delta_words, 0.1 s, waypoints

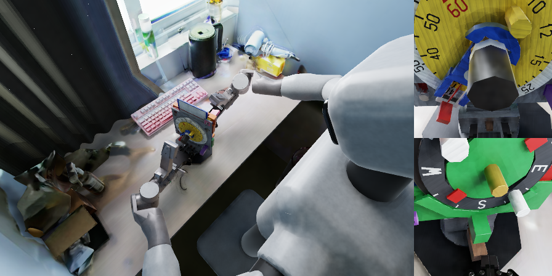R -25 762 503, -65 51 -56, -71 -15 69, 0. L -68 763 412, 48 30 83, 87 0 -50, 26. Camera 798, 0 85 52, 100 0 0

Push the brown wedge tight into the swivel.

R left 4 up 1 near 11 tipaway 0 L right 1 down 1 tipaway 0 open 1
